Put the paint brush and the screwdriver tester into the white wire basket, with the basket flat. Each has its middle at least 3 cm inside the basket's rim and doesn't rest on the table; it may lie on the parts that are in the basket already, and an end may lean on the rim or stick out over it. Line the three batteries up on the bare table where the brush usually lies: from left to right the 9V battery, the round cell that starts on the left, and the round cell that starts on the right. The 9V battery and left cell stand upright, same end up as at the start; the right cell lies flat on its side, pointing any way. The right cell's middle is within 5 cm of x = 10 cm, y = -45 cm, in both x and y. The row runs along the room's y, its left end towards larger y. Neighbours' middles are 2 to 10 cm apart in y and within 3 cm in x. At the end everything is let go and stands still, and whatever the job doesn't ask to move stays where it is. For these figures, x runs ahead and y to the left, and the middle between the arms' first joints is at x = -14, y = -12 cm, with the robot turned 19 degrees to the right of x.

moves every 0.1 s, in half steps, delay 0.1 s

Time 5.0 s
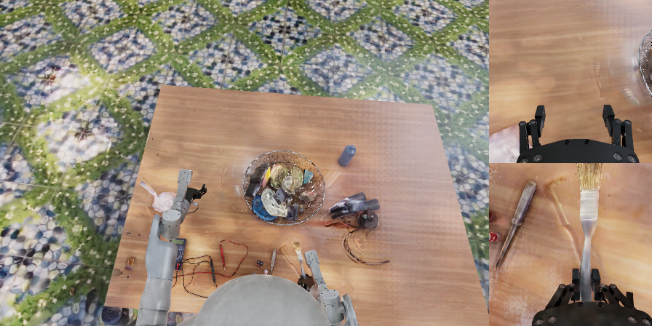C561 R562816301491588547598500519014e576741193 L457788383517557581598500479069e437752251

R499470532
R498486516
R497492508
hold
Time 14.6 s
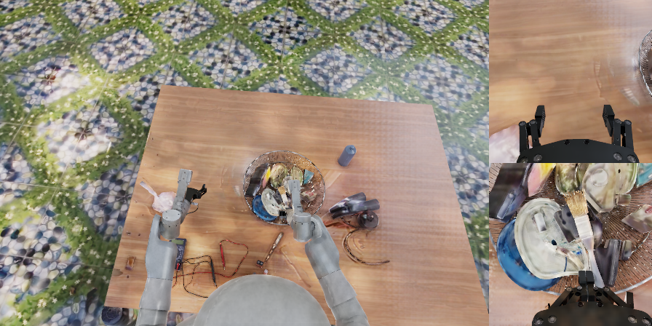C561 R549807363498584554600501502000e579745254 L457788383517557581598500479069e437752251

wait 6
R495502485498500500530
R493502473498502500530
R480506440498506502526
R473510411496508502509
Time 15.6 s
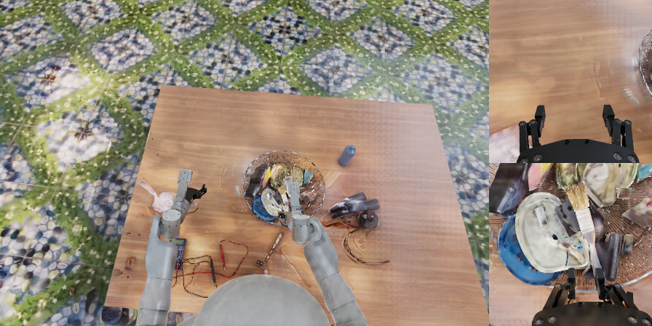C561 R548807358500584554600500499030e577747249 L457788383517557581598500479069e437752251

R464516388494508501507
R462516379494510499505
R465514394496510502505
R471512412496508502500e497504435
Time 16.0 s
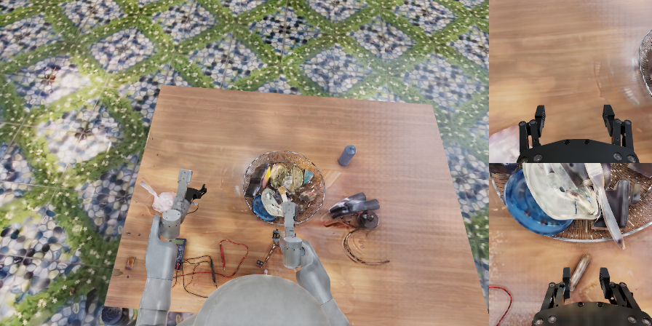C561 R541809337504586551600500492037e573751234 L457788383517557581598500479069e437752251

R482508442e506500462
R492504463
R500502484
R503502492
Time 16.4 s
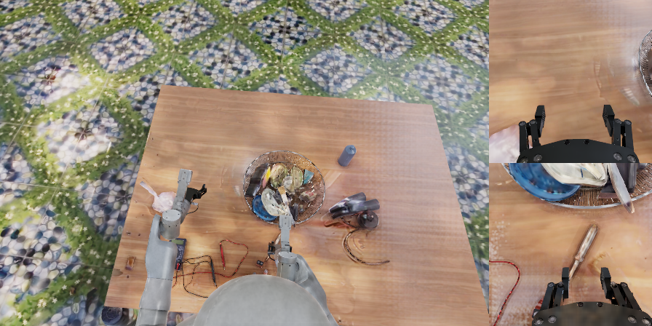C561 R538810328505587550600500490038e572751226 L457788383517557581598500479069e437752251

R504500498
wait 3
R504504502498508500500
R504506504498512500500
R497514512498522504500
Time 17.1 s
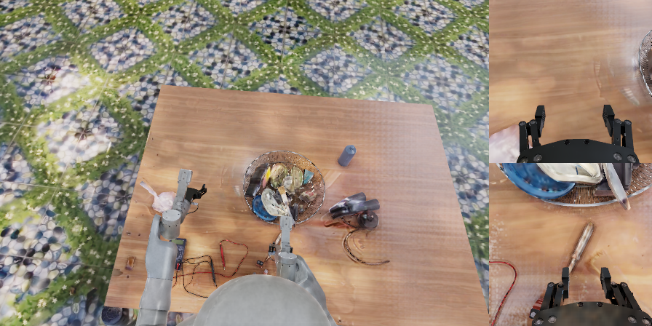C561 R539811328507587549599499486038e569752227 L457788383517557581598500479069e437752251

R498520520496532504500
R495524526494538503500
R495524528494542503500e443500546
R496520524496536504500e461496544
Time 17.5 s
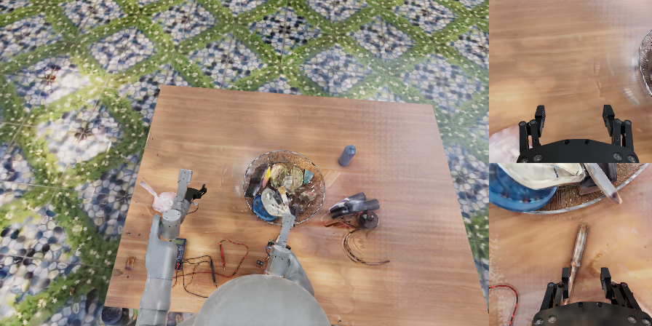C561 R540816332519589541591500459038e560752231 L457788383517557581598500479069e437752251

R496514524498528502500
R496510516498518502500
R495504512498512502500
R499502506500506500500
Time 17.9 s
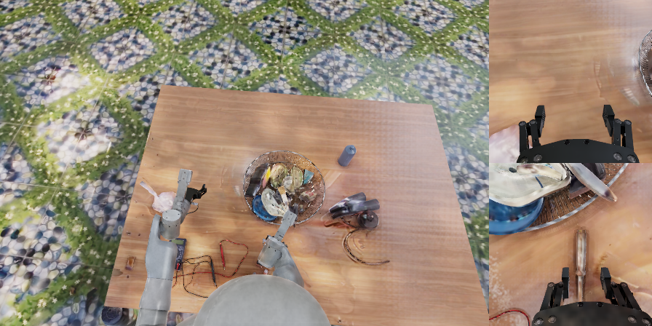C561 R540819334524590536584499446038e554752237 L457788383517557581598500479069e437752251

R497498506e511500509
Re513500507
R504498504
hold
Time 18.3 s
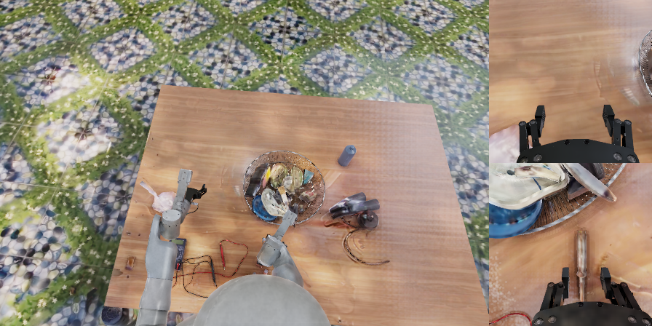C561 R539819335524590537584500446038e555751238 L457788383517557581598500479069e437752251

hold
hold
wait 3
R502512502
R504522504
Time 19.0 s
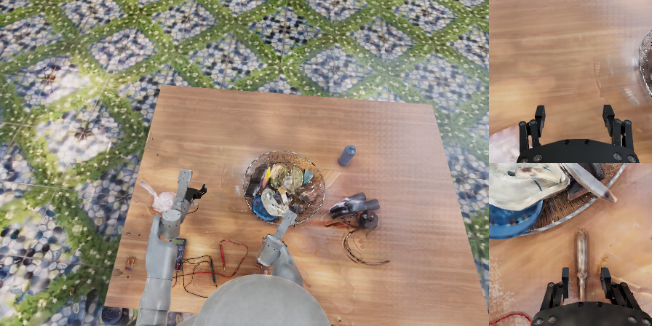C561 R539820335523590537584500446038e555751239 L457788383517557581598500479069e437752251

R507536507
R507546511
R509542509e523496527
R507532507e526496525
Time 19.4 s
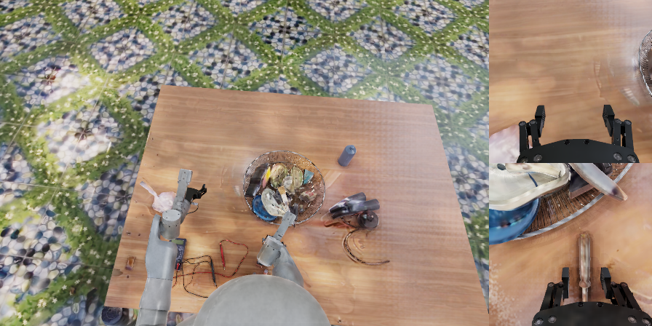C561 R539828336523590536584501445038e556751241 L457788383517557581598500479069e437752251

R511520507
R504514504
R502506502500500500462
R502502502500500500462
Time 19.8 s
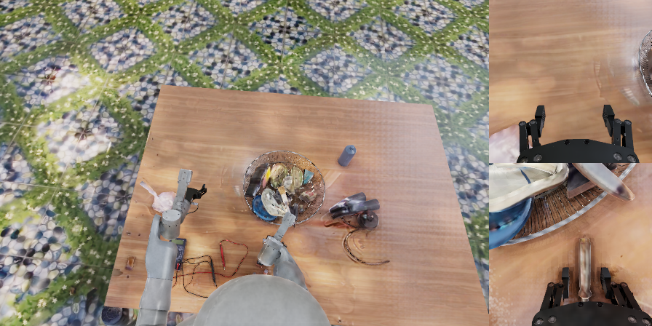C561 R541831337524590536584500446025e559751244 L457788383517557581598500479069e437752251

R500500500500500500475
R500500500500500500487
R500500500500500500487
R500500500500500500487
R500488500
R500476500502500498490
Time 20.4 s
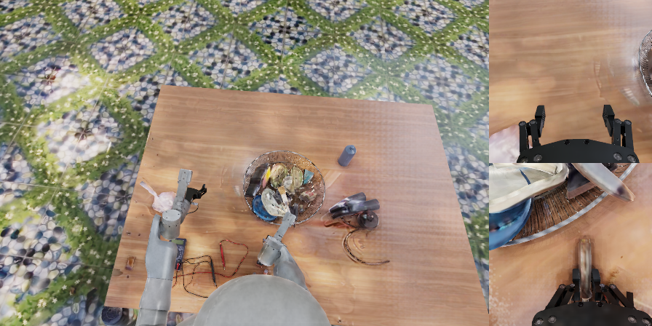C561 R541830338524590537584500446014e559751244 L457788383517557581598500479069e437752251

R502452504504500498490e520500498
R503436506504500496490e522500498
R509430533507498495490
R505436549506498497490
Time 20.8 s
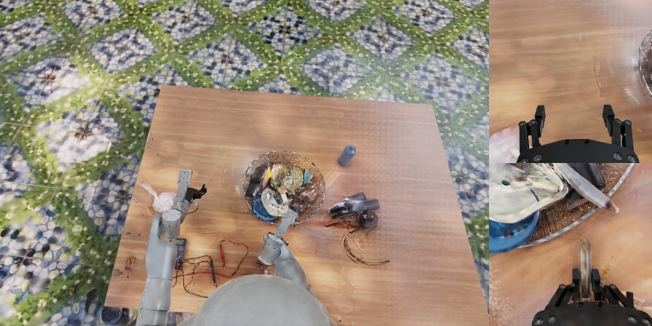C561 R542819340526588539584499446014e561751244 L457788383517557581598500479069e437752251

R506454543506500499490
R501470530
R501486512
R499494506
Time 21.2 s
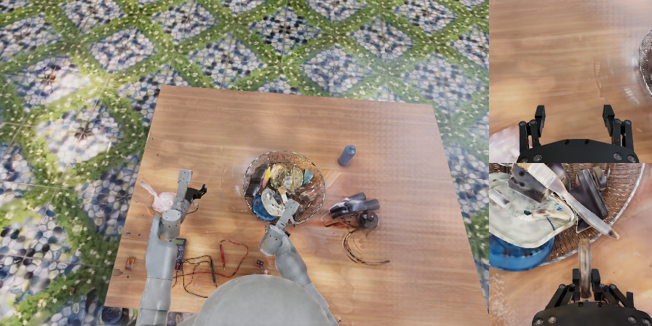C561 R543813346527587541584500445014e561750248 L457788383517557581598500479069e437752251

hold
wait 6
R503498510502494498490
R506496519502488498490
R522490541502476496490
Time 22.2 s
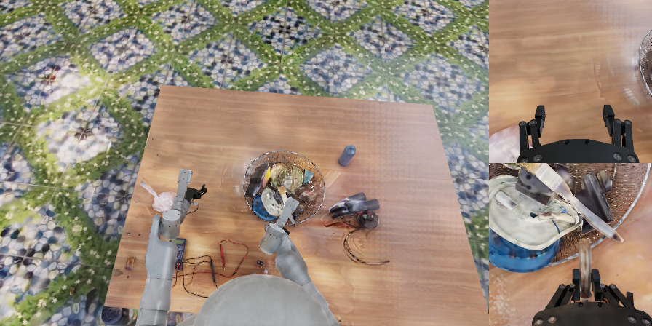C561 R542812348525587543586500449014e564749250 L457788383517557581598500479069e437752251

R532488558504466496490
R548482581506458497490
R552482594504450496490
R565482605503452494490
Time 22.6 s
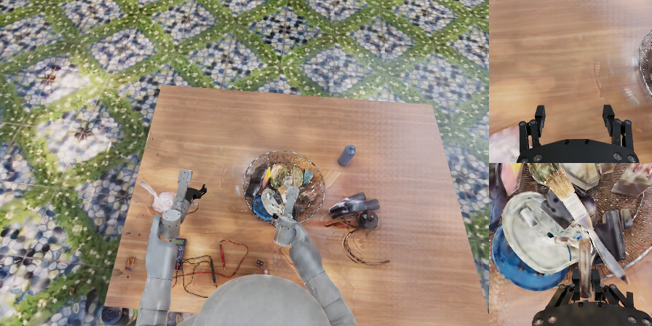C561 R547810363508586551598502480014e574743259 L457788383517557581598500479069e437752251

R571486612503454494490
R564496599500464496490
R560504585499476494490
R534520556498488496490
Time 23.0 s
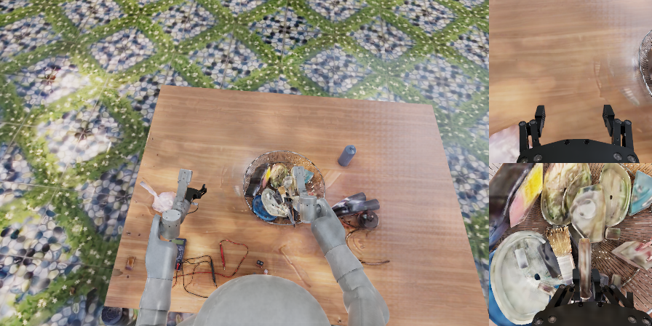C561 R558811382495586551600501508014e582732274 L457788383517557581598500479069e437752251

R515528534
R501530512
R501520506
R502510502500498498516
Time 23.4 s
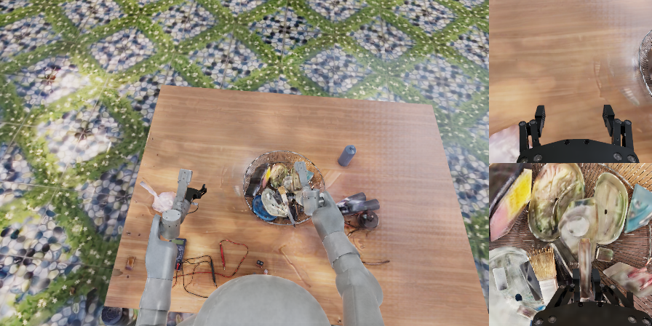C561 R560816386495586551600501509014e577727282 L457788383517557581598500479069e437752251

R500502502500498498516
R500500502502500500512
hold
hold
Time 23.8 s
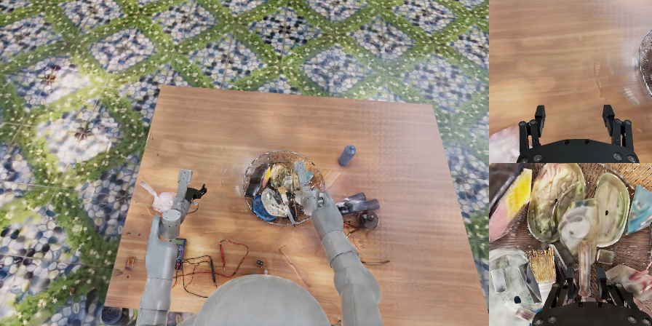C561 R559816387494586551600501510028e576726282 L457788383517557581598500479069e437752251

R504504496
R504502498
hold
hold
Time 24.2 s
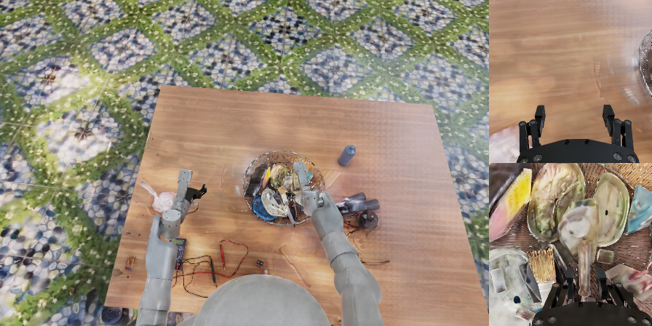C561 R560816387495586551600500510028e578727281 L457788383517557581598500479069e437752251

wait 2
R500488496
R501476492502498500500
R499458476504492502500
R496448461506488503500
R487466432514482503500
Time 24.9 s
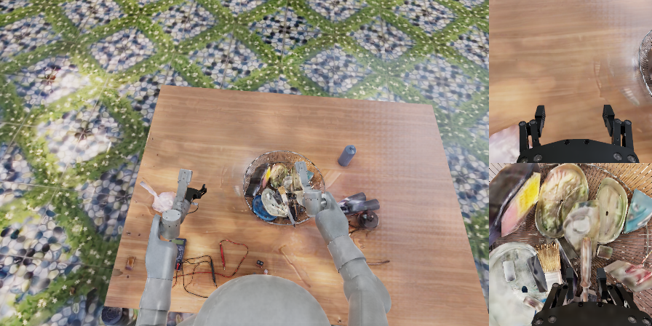C561 R559808383491584554599501514028e587729273 L457788383517557581598500479069e437752251

R474488407517476506500
R467508378517470508505
R463508371521468508505
R462514365521468506505
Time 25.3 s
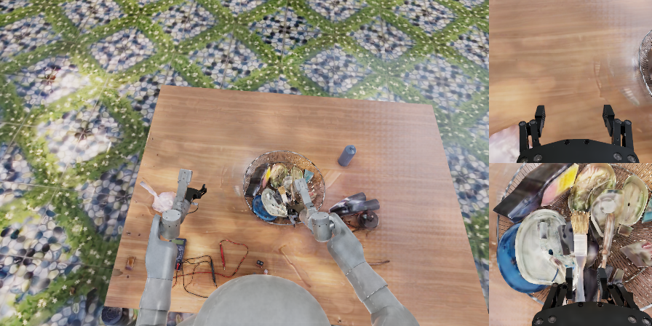C561 R552804363475573564594503534032e603732254 L457788383517557581598500479069e437752251

R460518365519466508500e551490399
R460522365517466510500e542486408
R464524365517468512500
R462528365517466514500
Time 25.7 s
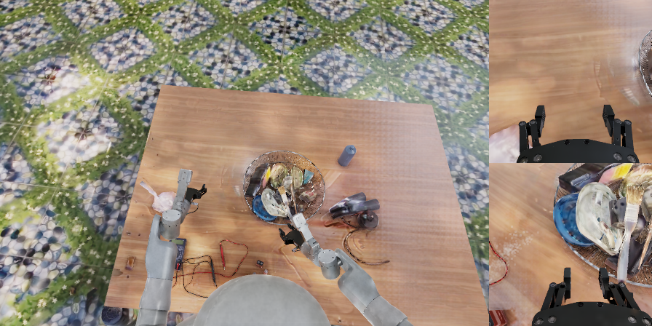C561 R543806337454559566583502556034e613730236 L457788383517557581598500479069e437752251

R462532367517466514500
R467534376515470514500
R470536384513472513500
R475532409509478509500
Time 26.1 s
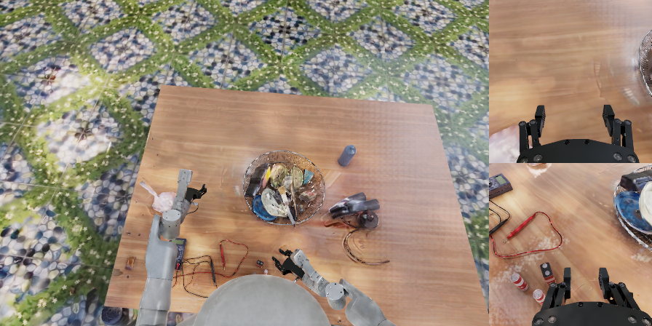C561 R535810313433543560567501574034e615728228 L457788383517557581598500479069e437752251

R479526427507482509500
R483514452505486507500e488512483
R489514467502492502500e490510485
R493506487
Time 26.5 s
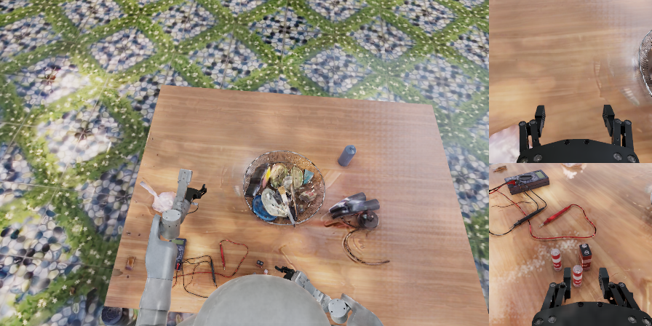C561 R532814302425538555559500581034e614729224 L457788383517557581598500479069e437752251

R496504496
hold
hold
R492510503
R485520508
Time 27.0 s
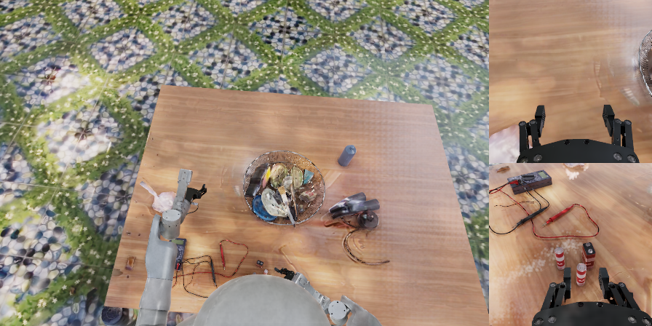C561 R531815301425538554559500581034e612731224 L457788383517557581598500479069e437752251

R476530516
R472538521
R474534519
R478528518
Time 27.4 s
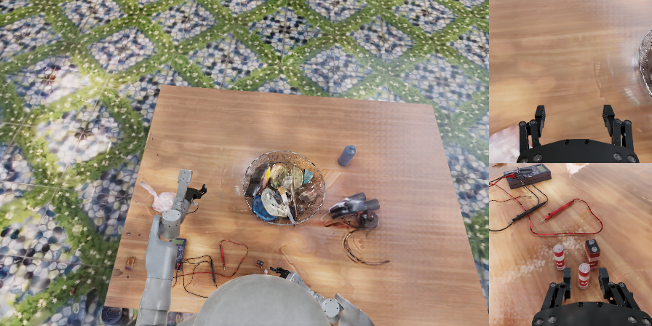C561 R527822304425538554559500581034e607736227 L457788383517557581598500479069e437752251

R485518512
R489512509
R493506505500500500466
R496500504500500500466
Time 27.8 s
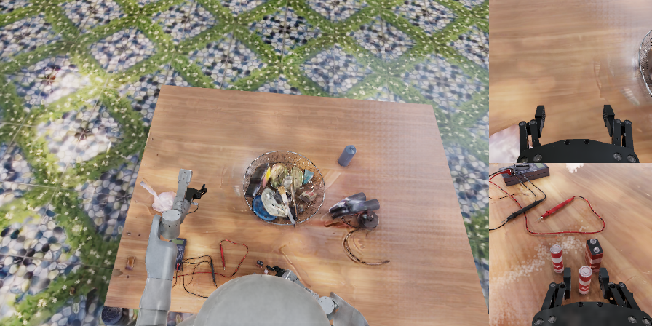C561 R525825306425538555559500581021e604738228 L457788383517557581598500479069e437752251

R498498502500500500479
R498500502500500500487
R500500502500500500487
R500500502500500500487
R500490502
R500480502
